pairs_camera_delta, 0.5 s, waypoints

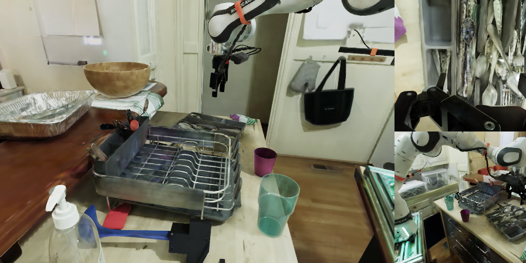R 93 -162 957, -2 90 44, -43 39 -81, 84. Camera 465, 3 -90 -44

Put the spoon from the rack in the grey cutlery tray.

done
